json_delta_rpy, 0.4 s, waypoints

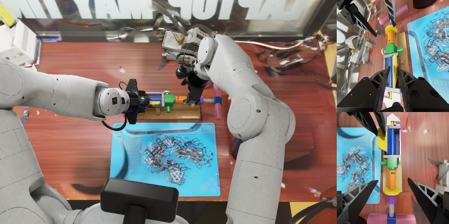R 529 -26 135, -6 32 -94, 98 17 -1, 80. L 477 94 131, 48 -40 -78, -88 -15 -46, 22. Camera 0 -62 1121, 41 7 -91, 17 -98 0

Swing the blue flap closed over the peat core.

{"right": {"position": {"x": 0.1, "y": -0.1, "z": 0.1}}, "left": {"position": {"x": 26.4, "y": 4.4, "z": 12.2}, "rotation": {"roll": -2.5, "pitch": 10.6, "yaw": 0.2}, "grip": 0.26}}
